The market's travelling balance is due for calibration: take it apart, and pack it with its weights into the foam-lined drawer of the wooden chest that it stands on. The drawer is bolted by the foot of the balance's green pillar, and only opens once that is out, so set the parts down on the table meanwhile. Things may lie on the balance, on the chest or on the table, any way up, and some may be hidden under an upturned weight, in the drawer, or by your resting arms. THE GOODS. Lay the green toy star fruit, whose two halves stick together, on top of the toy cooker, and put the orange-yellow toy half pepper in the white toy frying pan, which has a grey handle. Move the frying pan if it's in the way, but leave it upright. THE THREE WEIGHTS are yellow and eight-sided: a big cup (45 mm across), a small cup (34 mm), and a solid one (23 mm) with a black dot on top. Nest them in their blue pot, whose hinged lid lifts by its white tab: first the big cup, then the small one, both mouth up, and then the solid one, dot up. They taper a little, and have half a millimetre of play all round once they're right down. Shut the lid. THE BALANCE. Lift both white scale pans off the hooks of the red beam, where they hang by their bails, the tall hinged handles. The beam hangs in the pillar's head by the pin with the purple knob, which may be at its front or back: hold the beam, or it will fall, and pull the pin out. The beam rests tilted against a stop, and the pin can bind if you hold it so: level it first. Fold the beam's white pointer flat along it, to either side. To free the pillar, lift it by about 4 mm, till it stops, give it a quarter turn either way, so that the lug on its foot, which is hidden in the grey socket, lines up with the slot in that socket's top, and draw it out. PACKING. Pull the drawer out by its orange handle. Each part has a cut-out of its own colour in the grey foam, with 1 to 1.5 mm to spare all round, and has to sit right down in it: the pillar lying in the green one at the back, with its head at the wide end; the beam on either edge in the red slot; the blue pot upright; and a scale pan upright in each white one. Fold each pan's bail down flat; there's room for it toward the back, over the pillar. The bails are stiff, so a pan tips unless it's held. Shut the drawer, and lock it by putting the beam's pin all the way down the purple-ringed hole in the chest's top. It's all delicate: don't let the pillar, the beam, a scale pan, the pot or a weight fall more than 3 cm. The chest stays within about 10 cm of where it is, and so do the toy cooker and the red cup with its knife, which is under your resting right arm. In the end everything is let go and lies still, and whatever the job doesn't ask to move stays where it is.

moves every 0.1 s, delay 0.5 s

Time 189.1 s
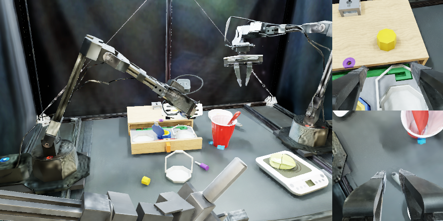C523 R580578497498584446404513523015 L514608492491545589600501509054

L499499509
L499498507
L499497504
L500496503
L499496503
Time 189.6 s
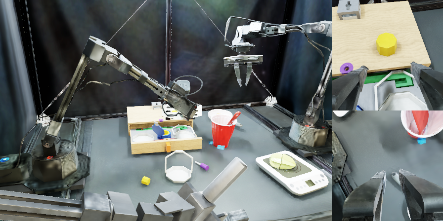C523 R580578497498584446404513523015 L514609495491543590600501510054

L499497503
L499497502
L499498502
L499498501
hold
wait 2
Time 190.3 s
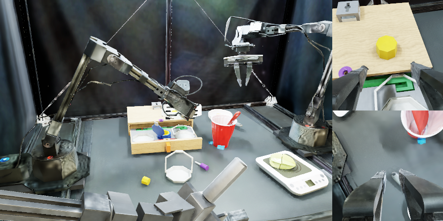C523 R580578497498584446404513523015 L514609497491543590600501510054

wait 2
L499500502500504499500
L498499503500508499500
L494500504500515500500
L491500505500520500500
L490501507500522500500
L491503508500521500500
L495506511499515501500
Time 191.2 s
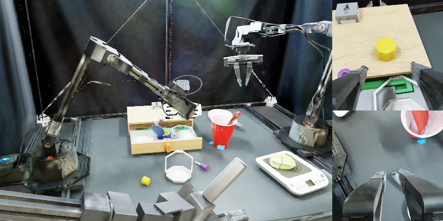C523 R580578497498584446404513523015 L514609498494542590600501506054

L498507512499508501500
L499509511499504501500
L499509509
L499509506
L500510505
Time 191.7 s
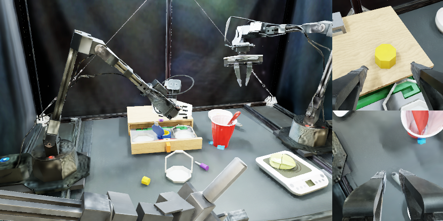C523 R580578497498584446404513523015 L512609502520541589598500478054

L501509505
L502509507
L501509507
L501509506
L501507503
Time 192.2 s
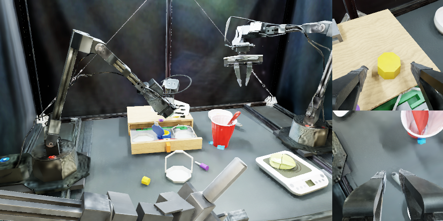C523 R580578497498584446404513523015 L512610506523541588597499475054

L500507500
L499506499
L500505500
L500506499
L500505499
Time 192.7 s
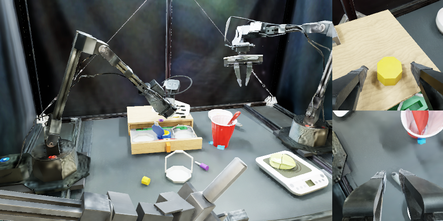C523 R580578497498584446404513523015 L513612509523541588597500475054

L499504500
L499503499
L499502500
hold
hold
hold
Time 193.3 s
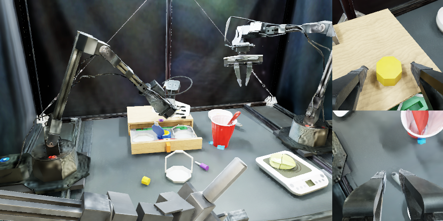C523 R580578497498584446404513523015 L513613509523542588597500474054

hold
L500501499500501500468
L499500500500500500468
L500500500500501500480
L499500500500500500490
L499500500500500500490
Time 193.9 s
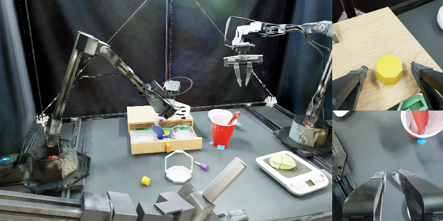C523 R580578497498584446404513523015 L513613509523542588597500475054

L499500500500500500490
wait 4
L499495499
L499491499
L499480499
L499470500
L496465499497498498490
L492467498493496497490
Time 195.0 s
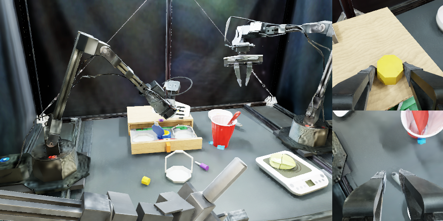C523 R580578497498584446404513523015 L513613509524542588597500474033

L485474497488492496490
L480480496484489495490
L476484495482488494490
L472487494480488494490
L470490493480488494490
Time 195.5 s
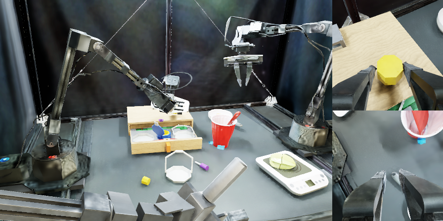C523 R580578497498584446404513523015 L510607508521547586597501476033

L469492492480488494490
L468494491479489494490
L467495490479489494490
L466497490479489494490
L465499489479489495490
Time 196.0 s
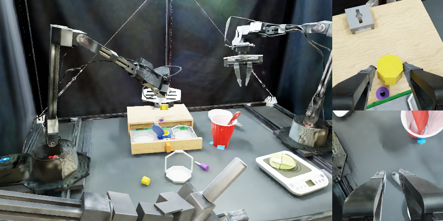C523 R580578497498584446404513523015 L497604505509569572600495493033

L465501488479490495490
L465503488479490495490
L467504488479490494490
L467505489479490494490
L468506490479490493490
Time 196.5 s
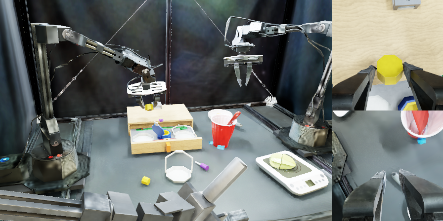C523 R580578497498584446404513523015 L480604501502588547599491513033

L469507490479491493490
L471509490479491493490
L472513490478491493490
L475517491478491493490
L477518492478491492490
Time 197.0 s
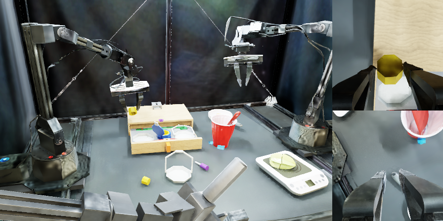C523 R580578497498584446404513523015 L463607496503599517595492530033

L480519493478492492490
L483518495479492491490
L488519498483493492490
L493518501487494493490
L498514502492496495490
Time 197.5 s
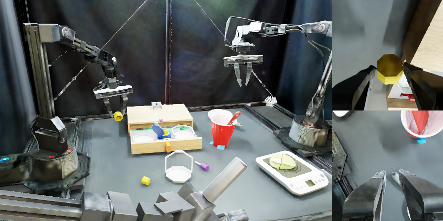C523 R580578497498584446404513523015 L449613491511598485589496545033

L501513503496498497490
L504512505
L504511505
L504510504500500498490
L504510503
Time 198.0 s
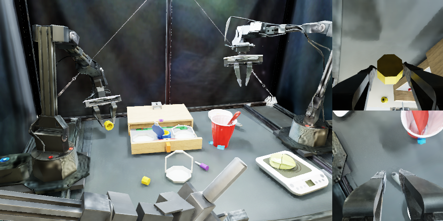C523 R580578497498584446404513523015 L441621488522590463584501554033

L504510502
L503510502
L503509500
L503506500
L503504499
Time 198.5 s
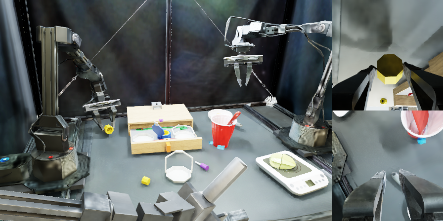C523 R580578497498584446404513523015 L442625489523590462584501554033

L503503500
L503503500
L503502499
L503502500
L503502499
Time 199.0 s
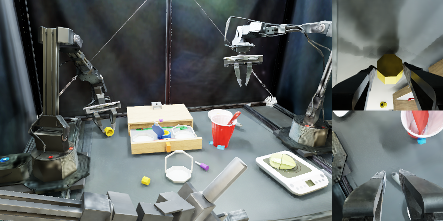C523 R580578497498584446404513523015 L442628489523590462584501554033

L502501499
hold
hold
hold
L500500500499500500518
L501500500499500500518
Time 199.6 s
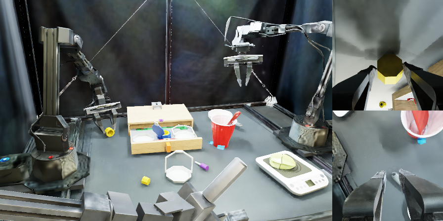C523 R580578497498584446404513523015 L442628489524589462584500554033

L500500500500500500513
hold
hold
hold
hold
hold
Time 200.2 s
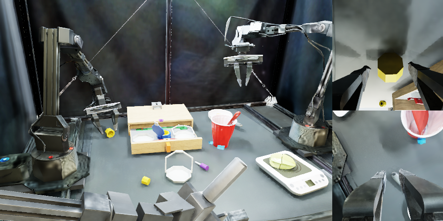C523 R580578497498584446404513523015 L442628489525589461584501554049

hold
L499496502
L499491503
L498483506502500501500
L497477509504500502500
L498476507508500507500
L500479505512500511500
L505484500516501514500
L508488495517502515500
L507492492518502515500
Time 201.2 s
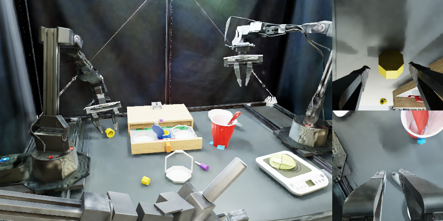C523 R580578497498584446404513523015 L442625489524589461584501554049

L506493491518502515500
L506496490518502515500
L507497489518503516500
L507497489519503515500
L507497489519504515500
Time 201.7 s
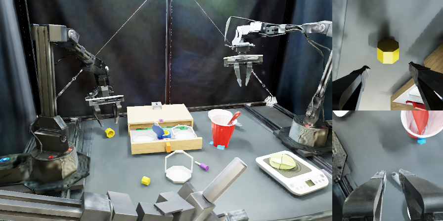C523 R580578497498584446404513523015 L443619489505598480582507556049

L506498490520504514500
L506499489520504514500
L506499489520504514500
L505499489519504514500
L504499489520505514500
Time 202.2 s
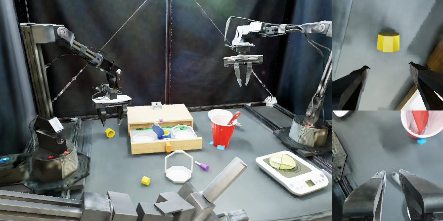C523 R580578497498584446404513523015 L447618484483598506580510559049

L503500490520505513500
L503502490520505514500
L502502492520505514500
L501501493521505513500
L499502494521505513500
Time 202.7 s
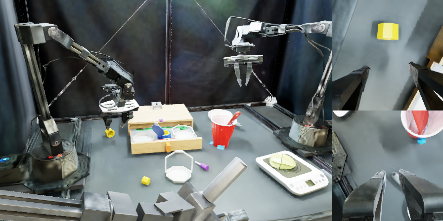C523 R580578497498584446404513523015 L451618479466587534579507560049

L498503497520505513500
L497503500519505512500
L493505505514504509500
L492505508509503507500
L491505509505502505500
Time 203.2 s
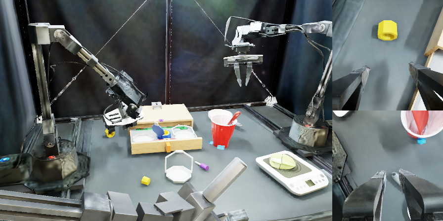C523 R580578497498584446404513523015 L453618474455567559581502559049

L491504509504501505500
L492503506503501504500
L493503506502501503500
L493504506
L492504507
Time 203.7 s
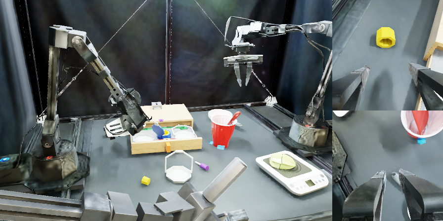C523 R580578497498584446404513523015 L452620475452550572583499556049

L492503506
L493502505
L495502502
L495501502
L495501501
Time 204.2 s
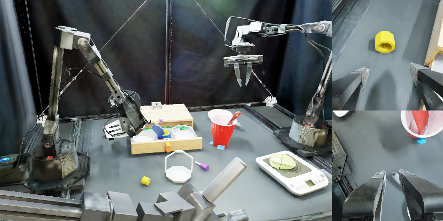C523 R580578497498584446404513523015 L451622478452548574584499555049

L495501501
L497500501
L497500500
L498500500
hold
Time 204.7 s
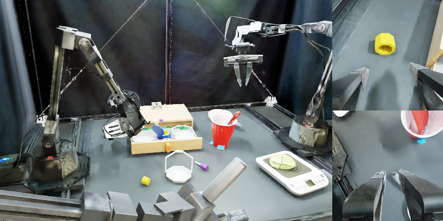C523 R580578497498584446404513523015 L450622478452548574584499555049

hold
hold
L497502505
L494506509
L491509513
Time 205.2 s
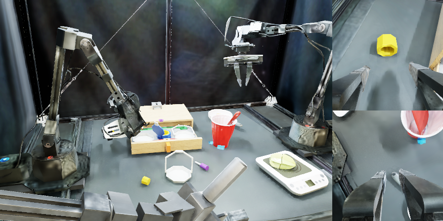C523 R580578497498584446404513523015 L450622479451547574584500555049

L491509513
L491509512
L494508510
L495506508
L496505506
L496505506
L496505506
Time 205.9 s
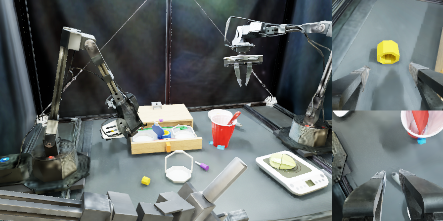C523 R580578497498584446404513523015 L446625484451546574583500555049

L495505506
L497504503
L498502501
hold
hold
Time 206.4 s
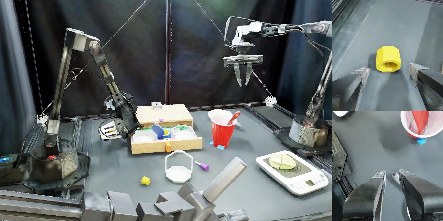C523 R580578497498584446404513523015 L444627487451546574584500555049

hold
hold
hold
hold
L500500500500500500472
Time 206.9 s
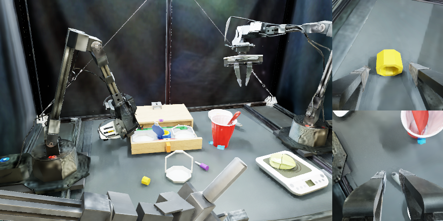C523 R580578497498584446404513523015 L443628488451547574584500555049

L500500500500500500472
L500500500500500500483
L500500500500500500489
L500500500500500500489
L500500500500500500489
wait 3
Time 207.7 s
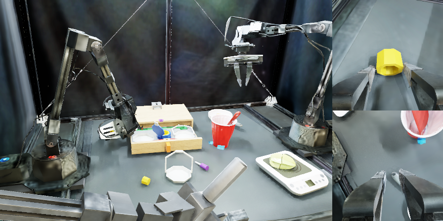C523 R580578497498584446404513523015 L443628488451547574584500555034

hold
L501495500
L500491500
L501480500
L501471500499500499490
L507467499495501497490
L511468498491500495490
L520471498486501493490
L528475497483501490490
L534477497481502488490
L538479497480502487490
L541480497480502487490
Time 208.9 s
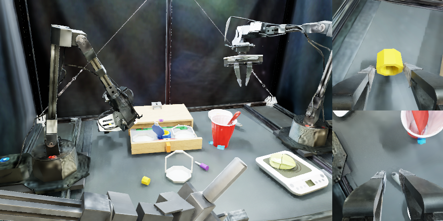C523 R580578497498584446404513523015 L443619486452552571584505554034

L543481498480503487490
L544481499480503487490
L544483499480503487490
L543485499480503488490
L544487499480504488490
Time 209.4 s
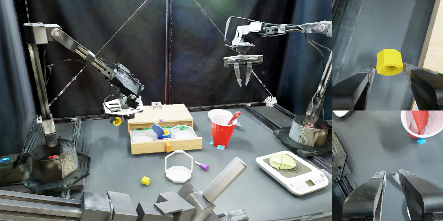C523 R580578497498584446404513523015 L455612484461576552587512548034

L543488500480504487490
L543488500480504487490
L543488500480504487490
L542488500481504487490
L540489499481504487490
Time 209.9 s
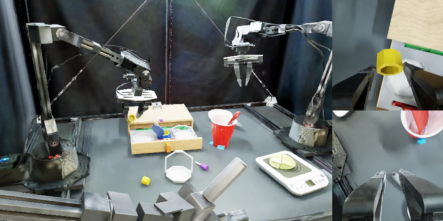C523 R580578497498584446404513523015 L470607481476594525591513539034

L539489499481505487490
L536491498480505487490
L535490498480504487490
L529494499482503488490
L526498499485504488490
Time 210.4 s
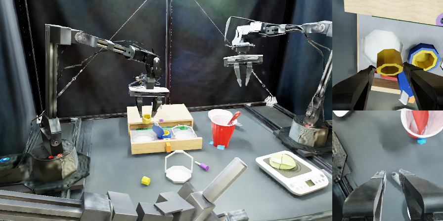C523 R580578497498584446404513523015 L485606479491599493595511529034

L519502501491503491490
L514503503496501493490
L511502504499500495490
L510501504500500495490
L508500504501501496490
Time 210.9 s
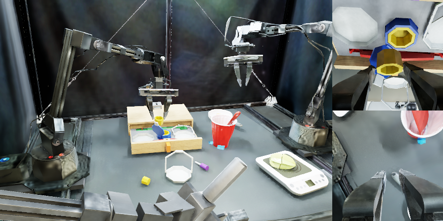C523 R580578497498584446404513523015 L496607477502593463598505520034

L507500504501500496490
L506501504502500496490
L506501504502500496490
L505499503502500497490
L505496503
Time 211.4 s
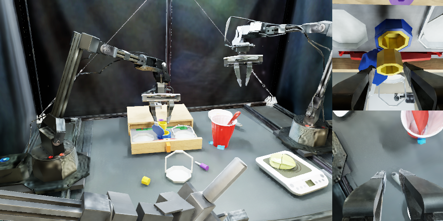C523 R580578497498584446404513523015 L498612476505590458598504519034

L505494502
L505494502
L504494502
L505494502
L505494502
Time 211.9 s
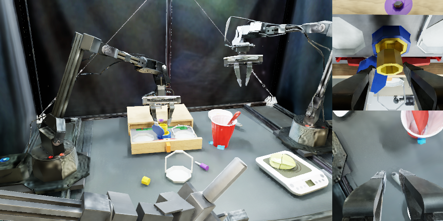C523 R580578497498584446404513523015 L499614477506591458598502519034

L504494502
L503494502
L502494503
L503494502
L501496502
L501497501
L500498500
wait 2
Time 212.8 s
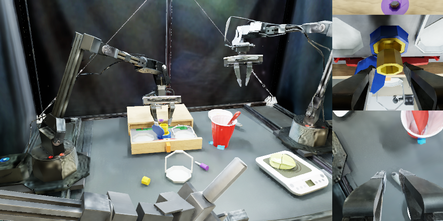C523 R580578497498584446404513523015 L500614477507591458598501519034

hold
L500502500
L500506501
L499508501
L498511500
L498509499
L497509498
L496508497498499502490
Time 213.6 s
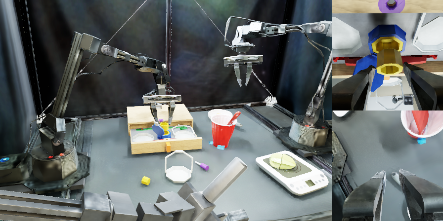C523 R580578497498584446404513523015 L500613477508591460598500519034

L495508496497500503490
L495508497498500502490
L495508497498499502490
L496508498498499502490
L497506499
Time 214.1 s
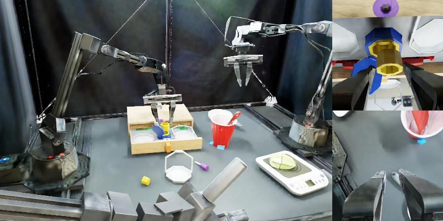C523 R580578497498584446404513523015 L501613478509591461598498519034

L498505498
L499503499
hold
hold
hold
hold
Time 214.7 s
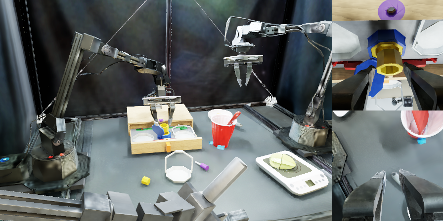C523 R580578497498584446404513523015 L500615478508591459598499519034

L500501499
L500501499
L500502498499500501490
L501503499
L501503499
L501503499499501500490
L500503499
L501503499
L500503500
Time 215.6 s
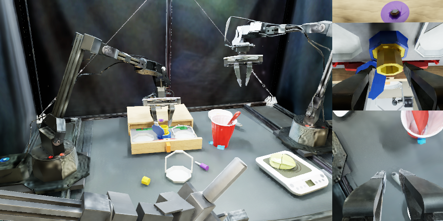C523 R580578497498584446404513523015 L499617477507591458598501519034

L500504500501500499490
L500505500
L501505500502500499490
L500503501
hold
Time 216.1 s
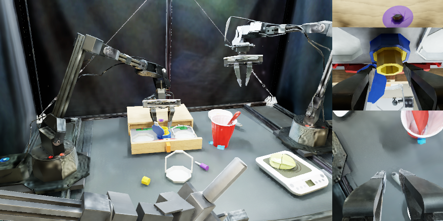C523 R580578497498584446404513523015 L499618477507590457598502519034

hold
hold
L499500500500501499514
L499500500500501499510
L500499500500501500506
